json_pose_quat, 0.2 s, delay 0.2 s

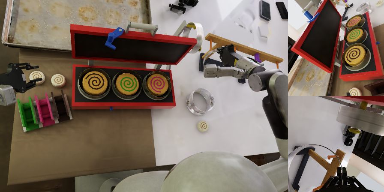R 534 -354 269, 78 0 -63, 61 26 75, 3. L 439 339 212, 49 -74 -47, -80 -17 -57, 34. Camera 153 203 864, 29 -31 -91, -11 -95 29
{"right": {"position": [0.534, -0.354, 0.269], "rotation": [0.342, 0.551, 0.715, 0.262], "gripper": 0.003}, "left": {"position": [0.439, 0.339, 0.212], "rotation": [0.074, 0.567, -0.641, 0.511], "gripper": 0.034}}

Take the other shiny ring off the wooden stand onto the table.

{"right": {"position": [0.449, -0.545, 0.160], "rotation": [0.162, 0.854, 0.421, 0.259], "gripper": 0.000}}
